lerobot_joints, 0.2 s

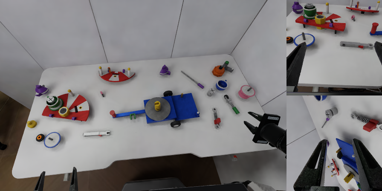R joints -20 64 -32 8 16 91, 248 -367 154, 76 -2 -65, -63 20 -75, 34. L joints 1 2 -2 2 1 -4, 117 335 140, 100 3 -7, 3 -100 5, 95. Camera 73 61 688, 51 -5 -86, -9 -100 0
{"right_j1.pos": -19.9, "right_j2.pos": 64.4, "right_j3.pos": -32.2, "right_j4.pos": 8.1, "right_j5.pos": 15.8, "right_j6.pos": 91.0, "right_grip.pos": 36, "left_j1.pos": 1.3, "left_j2.pos": 1.6, "left_j3.pos": -2.0, "left_j4.pos": 2.3, "left_j5.pos": 1.0, "left_j6.pos": -3.6, "left_grip.pos": 100}

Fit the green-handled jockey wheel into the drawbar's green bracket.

{"right_j1.pos": -23.7, "right_j2.pos": 76.3, "right_j3.pos": -37.4, "right_j4.pos": 9.3, "right_j5.pos": 19.0, "right_j6.pos": 103.9, "right_grip.pos": 35, "left_j1.pos": 1.3, "left_j2.pos": 1.6, "left_j3.pos": -2.0, "left_j4.pos": 2.3, "left_j5.pos": 1.0, "left_j6.pos": -3.6, "left_grip.pos": 100}
